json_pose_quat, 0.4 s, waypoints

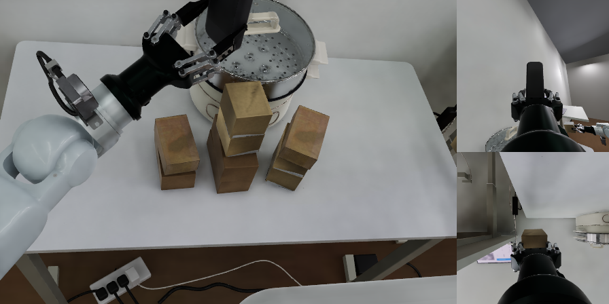R 487 -587 155, 100 1 -9, -1 100 -1, 67. L 481 90 517, 53 -77 34, -82 -57 0, 62. Camera 8 202 915, 52 -19 -83, -11 -98 16
{"right": {"position": [0.487, -0.587, 0.155], "rotation": [0.673, -0.004, 0.739, 0.000], "gripper": 0.067}, "left": {"position": [0.481, 0.090, 0.517], "rotation": [0.379, 0.508, -0.268, 0.726], "gripper": 0.062}}

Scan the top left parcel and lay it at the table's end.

{"right": {"position": [0.489, -0.587, 0.090], "rotation": [0.674, 0.000, 0.739, 0.002], "gripper": 0.026}, "left": {"gripper": 0.021}}
